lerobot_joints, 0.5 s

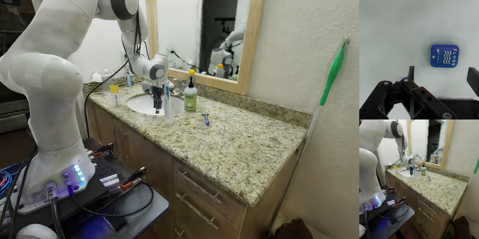R joints 15 39 7 -107 9 146 41, 579 258 -64, -6 16 -99, 50 86 11, 74. Camera -82 -566 382, 66 61 -44, 69 -73 1
{"j1.pos": 15.2, "j2.pos": 39.0, "j3.pos": 6.7, "j4.pos": -107.3, "j5.pos": 9.4, "j6.pos": 145.7, "j7.pos": 41.2, "grip.pos": 83}

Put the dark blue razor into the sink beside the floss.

{"j1.pos": 7.2, "j2.pos": 21.6, "j3.pos": 8.0, "j4.pos": -120.2, "j5.pos": 6.5, "j6.pos": 140.3, "j7.pos": 22.0, "grip.pos": 76}
